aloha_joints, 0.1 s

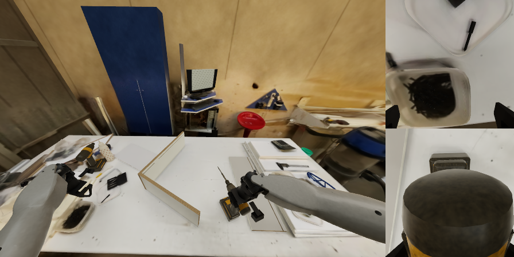R joints -52 -62 81 124 48 43 69, 402 -180 188, 10 4 -99, -33 95 0, 75. L joints 2 43 21 -77 -59 55 99, 443 692 154, 0 1 -100, -19 -98 -1, 89. Torso joints -125. Base. Camera 153 59 821, 82 0 -58, 0 -100 0
[0.028, 0.752, 0.360, -1.343, -1.025, 0.952, 1.730, 0.99, -0.902, -1.082, 1.412, 2.162, 0.835, 0.750, 1.207, 0.83, -0.125, 0.000, 0.000, 0.000]

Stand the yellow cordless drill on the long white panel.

[0.028, 0.752, 0.360, -1.343, -1.025, 0.952, 1.730, 0.99, -0.903, -1.080, 1.411, 2.162, 0.834, 0.750, 1.202, 0.38, -0.125, 0.000, 0.000, 0.000]
